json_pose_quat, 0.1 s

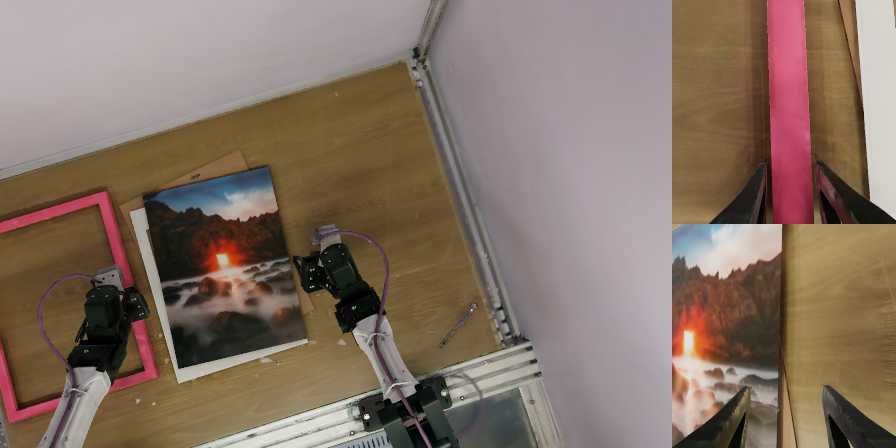R 372 -192 60, 54 43 -73, -3 -85 -53, 35. L 420 210 22, 51 1 -86, 0 -100 -2, 21. Camera 331 -248 1233, 8 -2 -100, -29 -96 0
{"right": {"position": [0.372, -0.192, 0.060], "rotation": [0.258, -0.925, 0.091, -0.265], "gripper": 0.035}, "left": {"position": [0.420, 0.210, 0.022], "rotation": [0.008, -0.964, 0.002, -0.264], "gripper": 0.021}}

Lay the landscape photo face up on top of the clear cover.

{"right": {"position": [0.382, -0.195, 0.070], "rotation": [0.256, -0.919, 0.088, -0.287]}, "left": {"position": [0.417, 0.210, 0.016], "rotation": [0.009, -0.968, 0.000, -0.253], "gripper": 0.000}}
